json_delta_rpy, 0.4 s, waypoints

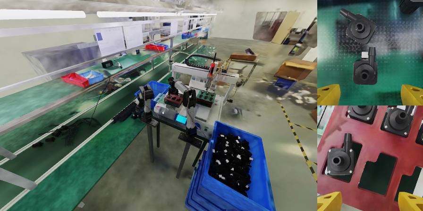R 334 109 349, 46 16 -88, 36 -93 2, 53. L 114 449 145, 3 39 -92, 100 -9 -1, 57. Camera -639 -262 1052, 66 38 -64, 50 -87 0

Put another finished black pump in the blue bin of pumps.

{"right": {"position": {"x": 20.8, "y": 52.9, "z": -16.9}, "rotation": {"roll": 1.5, "pitch": -2.3, "yaw": -0.3}, "grip": 0.55}, "left": {"position": {"x": -7.9, "y": -1.9, "z": -28.0}, "rotation": {"roll": 0.0, "pitch": -0.2, "yaw": -0.3}}}
